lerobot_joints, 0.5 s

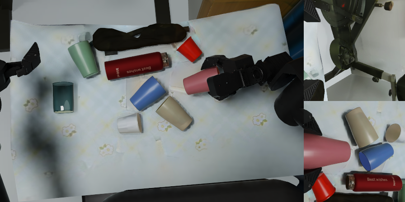R joints 2 -40 29 -101 33 9 62, 348 -166 96, 11 36 -93, 96 22 19, 67. L joints 11 12 21 -113 -6 41 -41, 473 336 224, 77 -24 -59, -29 -96 1, 108. Camera 159 19 1009, 15 -1 -99, -9 -100 0
{"right_j1.pos": 1.6, "right_j2.pos": -40.0, "right_j3.pos": 28.6, "right_j4.pos": -101.4, "right_j5.pos": 33.2, "right_j6.pos": 9.4, "right_j7.pos": 62.4, "right_grip.pos": 62, "left_j1.pos": 11.4, "left_j2.pos": 12.3, "left_j3.pos": 20.8, "left_j4.pos": -113.5, "left_j5.pos": -5.7, "left_j6.pos": 40.7, "left_j7.pos": -41.1, "left_grip.pos": 100}

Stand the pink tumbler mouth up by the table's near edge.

{"right_j1.pos": 4.3, "right_j2.pos": -43.1, "right_j3.pos": 32.1, "right_j4.pos": -114.6, "right_j5.pos": 43.5, "right_j6.pos": 18.8, "right_j7.pos": 69.2, "right_grip.pos": 58, "left_j1.pos": 16.5, "left_j2.pos": 19.9, "left_j3.pos": 13.0, "left_j4.pos": -119.2, "left_j5.pos": -2.7, "left_j6.pos": 42.2, "left_j7.pos": -43.2, "left_grip.pos": 100}
